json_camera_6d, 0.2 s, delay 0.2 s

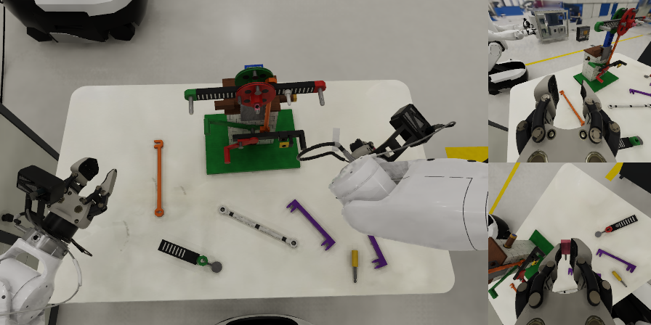R 255 -23 736, 29 -31 90, 67 74 4, 15. L -269 13 686, 46 -80 39, 89 42 -18, 41. Camera 897, 0 -39 -92
{"right": {"position": [0.255, -0.023, 0.736], "rotation": [0.684, -0.591, -0.428, 0.668, 0.743, 0.040], "gripper": 0.015}, "left": {"position": [-0.269, 0.013, 0.686], "rotation": [0.016, -0.425, -0.905, 0.890, 0.418, -0.181], "gripper": 0.041}}

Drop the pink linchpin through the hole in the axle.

{"right": {"position": [0.172, -0.052, 0.683], "rotation": [0.519, -0.633, -0.574, 0.814, 0.570, 0.108], "gripper": 0.000}, "left": {"position": [-0.269, 0.013, 0.686], "rotation": [0.016, -0.427, -0.904, 0.890, 0.417, -0.181], "gripper": 0.040}}
